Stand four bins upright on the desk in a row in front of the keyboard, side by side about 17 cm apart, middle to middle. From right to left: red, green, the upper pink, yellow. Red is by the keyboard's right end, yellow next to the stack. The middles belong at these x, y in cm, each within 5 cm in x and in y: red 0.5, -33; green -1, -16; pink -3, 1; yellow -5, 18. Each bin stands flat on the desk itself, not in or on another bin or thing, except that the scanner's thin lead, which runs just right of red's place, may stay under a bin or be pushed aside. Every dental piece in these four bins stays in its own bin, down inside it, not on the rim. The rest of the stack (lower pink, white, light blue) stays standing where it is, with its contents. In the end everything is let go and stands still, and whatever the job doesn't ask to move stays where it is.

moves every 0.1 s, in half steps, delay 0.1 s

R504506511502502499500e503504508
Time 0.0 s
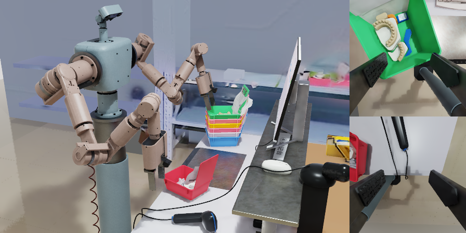C520 R481688577504600501466502406081e430656574 L550675767527595486465496407081e495647746

R518518538506510498500e508514527
R533536578510520498500e512524551
R543546612515526499500e515532571
R545548635519528499500e514534586
R539544643521528499500e512534591
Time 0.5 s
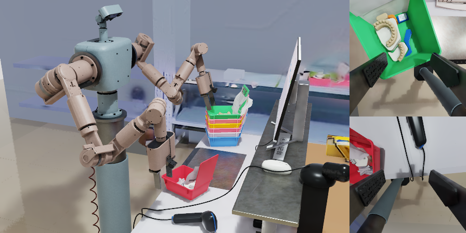C520 R490697599506599512447513416081e433661586 L550675767527595486465497407082e495647746

R532536635519526499500e507528585
R523524611515522501500e506518568
R515512569509512501500e505508543
R507502525e504502518
R503498503
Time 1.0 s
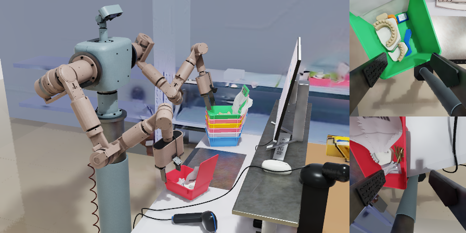C520 R494704622507597522433521429081e434666602 L550675767527595486465496407082e495647746

R503496497
R502496495
R502496495
R503496497
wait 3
R501512504500500500460
R505522507500500500460
R506524511500498500470
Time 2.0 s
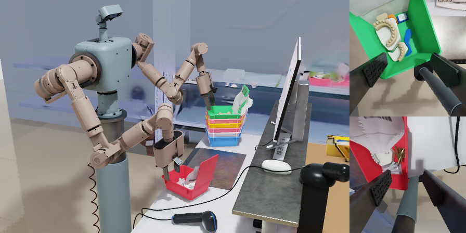C520 R495705623508597522433521429046e433667603 L550675767527595486465496407082e495647746

R504526511500498500482
R503522509500500500493
R503524508
R501526508
R500526506
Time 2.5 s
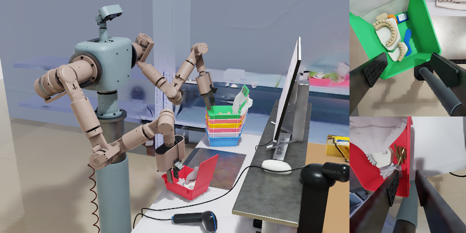C520 R496712625508597522433521429029e431668604 L550675767527595486465496407082e495647746

R500524506
R502522506
R501516504e495502491
R499506503500500500471e496500489
R499502498500498500471
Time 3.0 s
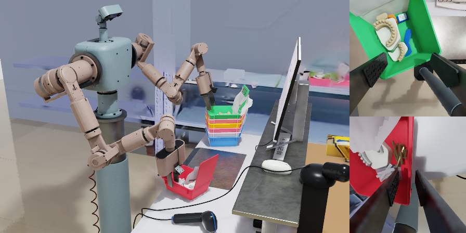C520 R497717626507597522434521428016e430670605 L550675767527595486465496407082e495647746

hold
hold
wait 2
R500482500
R500464500
R501456502
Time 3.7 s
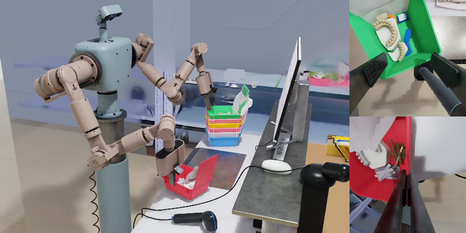C520 R496715626506597522433521428001e430669604 L550675767527595486465496407082e495647746

R503456501
R503474501
R503492501
hold
hold
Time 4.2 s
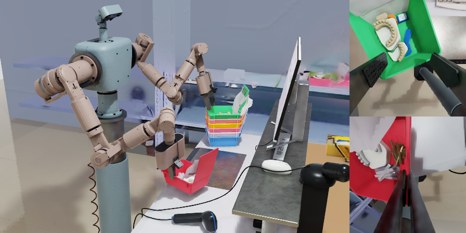C520 R496709626506597522433520428001e433667603 L550675767527595486465496407082e495647746

hold
R501500496e502500499
R503502480498494501499e502496495
R506506457496488501499e506492487
R508508442496484501499e508490482
R508510429498480501499e509488478
R505510421500478500499e507486474
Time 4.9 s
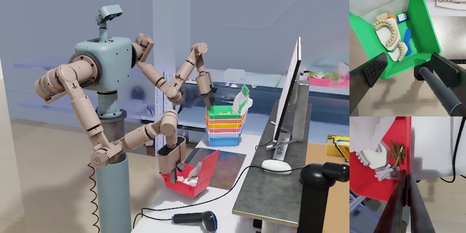C520 R497710617504598521443519420001e435665601 L550675767527595486465496407082e495647746

R504508422500480500499e509486473
R500506425501480502499e509484473
R497504433503480501499e510484475
R497502444502482499499e507486478
R498502458502486499499e505490483
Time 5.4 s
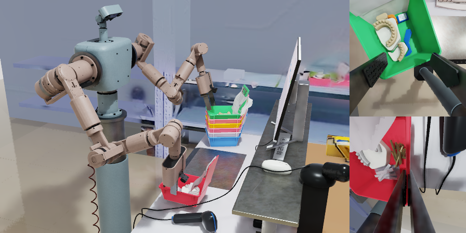C520 R497712598499597522461520410001e437662595 L550675767527595486465496407082e495647746

R497502475502492499499e503494490
R498500490e501498496
hold
hold
hold
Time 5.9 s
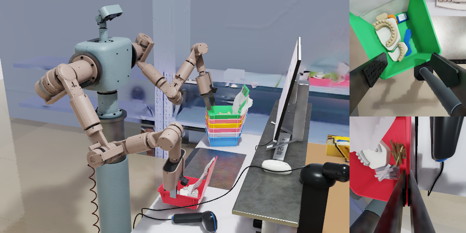C520 R497712594498597523466521408001e437661593 L550675767527595486465496407082e495647746

hold
R500512500
R500524500
R500520500
R500514500
R500514500
R500508500500500500514
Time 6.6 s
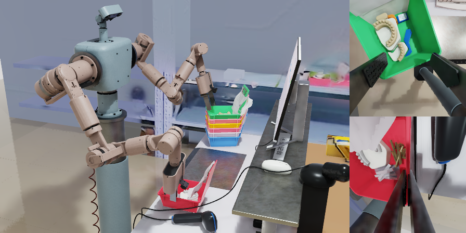C520 R497716594498597523466521408001e436662593 L550675767527595486465496407082e495647746

R498502501500500500513
R498500501500500500505
hold
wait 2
R501490497
R501478496
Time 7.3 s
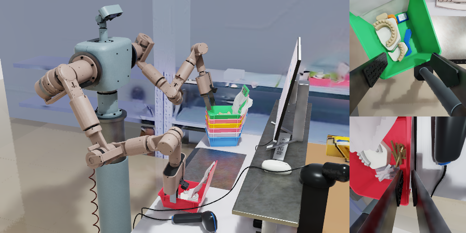C520 R497717594499597523466521408013e436662593 L550675767527595486465496407082e495647746

R491454488500500500540
R484432480500500500540
R468424476498500501540
R454424472498502501528
R451430471500502500510
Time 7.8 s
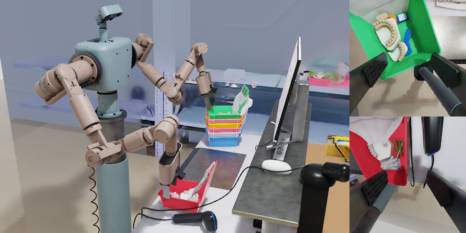C520 R490700589498597523467521408080e437658587 L550675767527595486465496407082e495647746

R454436474
R468454482
R481472488e489490470
R492488495e489494476
R496498495
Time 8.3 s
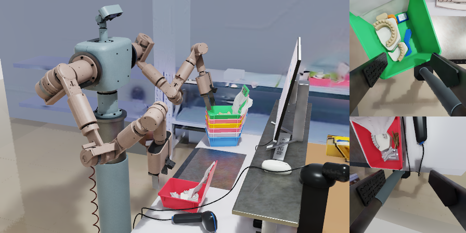C520 R483689585499597524466522409081e436656581 L550675767527595486465496407082e495647746

hold
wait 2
Le502498499
L504498499e504496501
L509496495499500504500e511492502
L514496493501498508500e516486503
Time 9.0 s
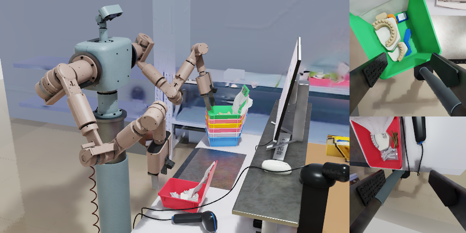C520 R483689585499597523466522408081e435656580 L550675767526596486464496407082e495647746

L519494493501498508500e520482503
L520490491501498508500e523478504
L522488490502498510500e527474505
L524486489502498512500e532468505
L526482490503498514500e534464507
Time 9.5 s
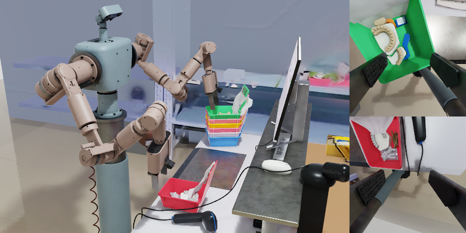C520 R483689585499597523466522408081e435656580 L555673764518598487467494406082e501641747

L528480490504498516500e538460510
L526478490504496516500e538456510
L524474491504496516500e536452510
L523470492504494518500e536446512
L521468492507494519500e536442512
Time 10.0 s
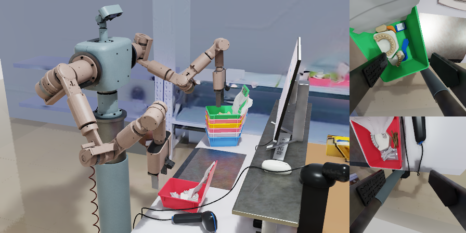C520 R483689585499597523466522408081e435656580 L561668761503600491472492404082e510630749

L518464496509496518500e535440515
L514460497509496518500e534438517
L509458501511494517500e532436518
L503458503511496517500e528434518
L502454506512496517500e527428520
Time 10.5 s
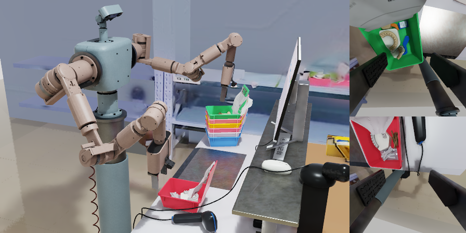C520 R483689585499597523466522408081e435656580 L564659760486599499478496402082e519614754

L496450508512494517500e523426523
L491450512514496516500e520426525
L488448513514496516500e516426526
L484446514516496515500e515424529
L482446519516498513500e510428528
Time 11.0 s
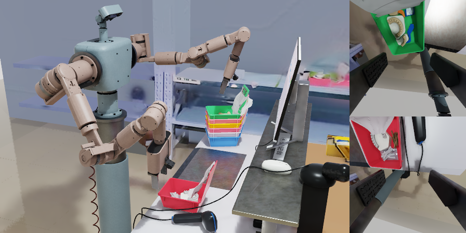C520 R483689585499597523466522408081e435656580 L562647762470595511484507402082e524596760

L478446521516498513500e506430528
L474448522517498511500e502432529
L471446525516498509500e498438524
L470452524516500509500e497440527
L470454524516502509500e494440525
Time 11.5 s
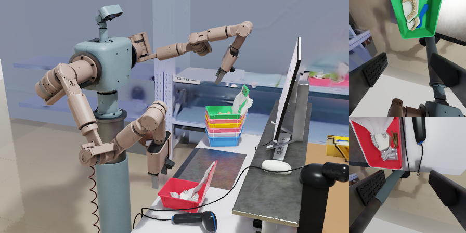C520 R483689585499597523466522408081e435656580 L554633769458587526486522404082e525577768

L470456524514500508500e490436521
L470458528515498505500e489438521
L472458529516500503500e489446528
L473462525512502504500e489458523
L474468522512502504500e490466519
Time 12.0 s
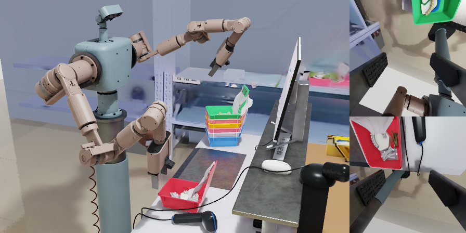C520 R483689585499597523466522408081e435656580 L546622775454580538483534408082e524564774

L477472519510502503500e492468518
L480478516507500502500e492472518
L486482514506500500500e493478515
L491488510504502501500e495486510
L494494506e498492505
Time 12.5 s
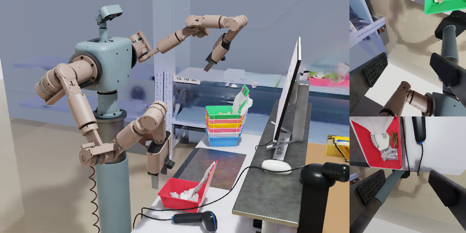C520 R483689585499597523466522408081e435656580 L542617779453577544482540410082e522558777

L497498503e499496503
hold
hold
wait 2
L503508503e503506503
L508532510497500503500e514516520
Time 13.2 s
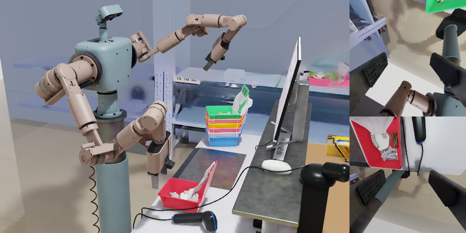C520 R483689585499597523466522408081e435656580 L541617780453576544482541410082e522558780

L511564519493502505500e525530546
L514596527489504504500e534544575
L516618526480504503500e537558595
L515630524474502499500e533572614
L513636519470498494500e523582628
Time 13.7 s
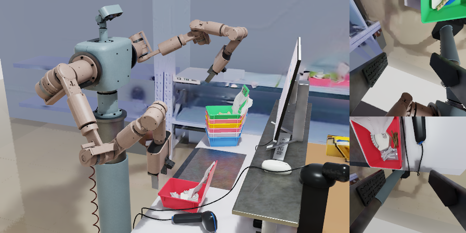C520 R483689585499597523466522408081e435656580 L545639785453580536480530407082e528568796

L513632512465496487500e511590636
L518616504461492480500e494590643
L523594500459486475500e477588640
L532568501463482469500e463580631
L539542503465480468500e453568617
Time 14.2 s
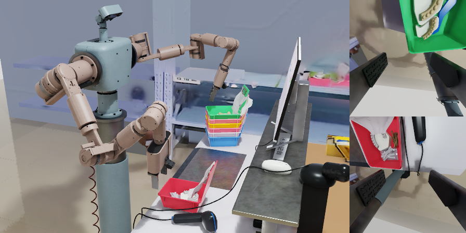C520 R483689585499597523466522408081e435656580 L551668786468595504490501401082e528590829

L543518508469480469500e448556602
L539500513476482470500e449544582
L531492514483486476500e458530560
L517494513491490486500e474516535
L506498506496496495500e490506514
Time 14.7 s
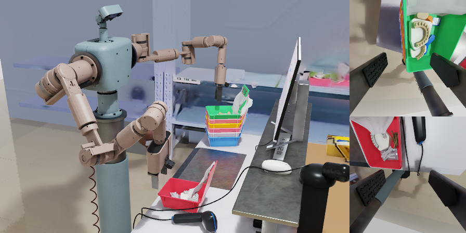C520 R483689585499597523466522408081e435656580 L561670787494598480503480402082e517602851

hold
hold
hold
hold
L499512498501498496460
L499524496501498491460
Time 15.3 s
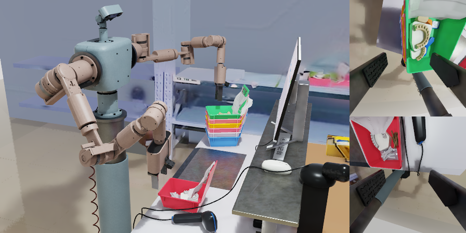C520 R483689585499597523466522408081e435656580 L562671788497598479504479402070e515603853

L497528497500498489471
L495528498500498489482
L496520499502498493492
L497522499
L499526496501500496500
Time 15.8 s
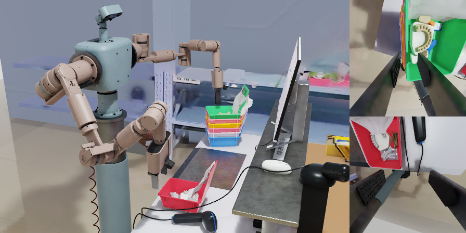C520 R483689585499597523466522408081e435656580 L561676786505598479504479402030e512605856

L498528494
L498530494501500496500
L499520498
L498508501500500500471
L500500500500500500471
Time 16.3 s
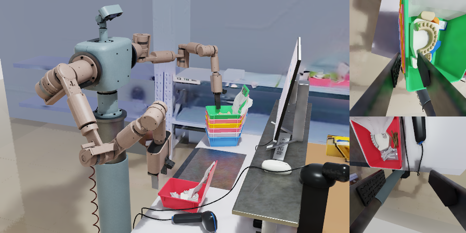C520 R483689585499597523466522408081e435656580 L561682785508597479504479402018e511608857

L500500500500500500494
Le499510498
hold
hold
L500488500
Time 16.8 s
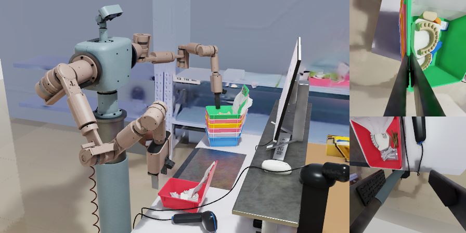C520 R483689585499597523466522408081e435656580 L561682786508597479505479402001e511608857

L500474500
L500446500
L503420497
L499420468499510498500
L493426439499520498500
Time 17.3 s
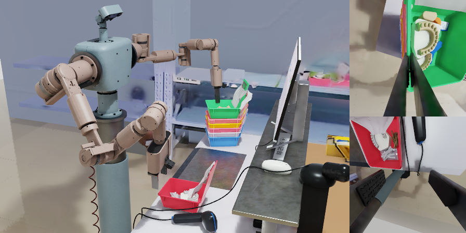C520 R483689585499597523466522408081e435656580 L560669784507598480503480402001e514604854

L490438425497524499500
L492448424498522501500
L493464447500516500500
L495476463499512498500
L498488484e509508484
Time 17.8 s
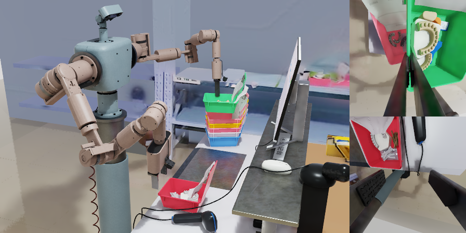C520 R483689585499597523466522408081e435656580 L558659770503598479486479403001e521599845

L500496494e505512492
hold
hold
hold
hold
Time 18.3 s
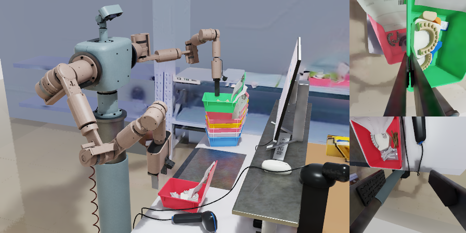C520 R483689585499597523466522408081e435656580 L557658768503598479485479403001e522599843

hold
hold
hold
L500504489e505500492
L503518461499500504500e517502470
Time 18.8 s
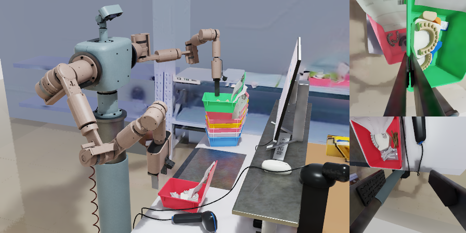C520 R483689585499597523466522408081e435656580 L557658767503598478484479403001e524600839

L501538421499504509500e531504438
L496556384500506511500e541506408
L485574354502508510500e543510380
L474588335503508509500e538516358
L461600323503508508500e527520339
